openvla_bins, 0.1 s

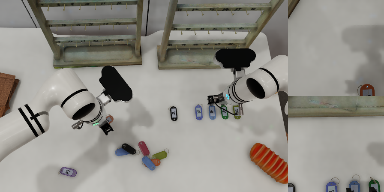R 227 20 855, -5 16 99, 100 -3 6, 31. L -118 78 812, 1 23 97, 59 78 -19, 21. Camera 866, 4 -36 -93

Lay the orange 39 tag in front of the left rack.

128 128 128 128 128 128 125 132 125 130 130 125 114 65
